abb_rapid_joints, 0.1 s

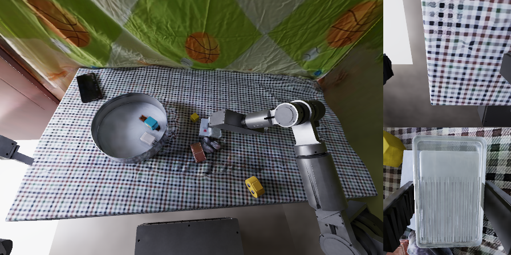R joints 126 -96 -84 -72 -1 83 19, 552 -107 31, 36 34 -87, -4 -93 -37, 52. L joints 56 73 -87 -105 -13 141 -21, 412 535 104, -2 1 -100, 1 -100 -1, 96. Camera 265 51 580, 46 -9 -88, -6 -100 7
T_ROB_R: MoveAbsJ [125.7,-96.2,-84.1,-71.8,-1.0,83.2,19.1], vmax, fine, tool0;
T_ROB_R: g_MoveTo 52.2;
T_ROB_L: MoveAbsJ [56.3,73.2,-86.6,-105.3,-13.1,141.1,-21.0], vmax, fine, tool0;
T_ROB_L: g_MoveTo 95.9;

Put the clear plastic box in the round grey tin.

T_ROB_R: MoveAbsJ [126.4,-96.3,-84.2,-73.0,-1.1,85.1,19.3], vmax, fine, tool0;
T_ROB_R: g_MoveTo 46.4;
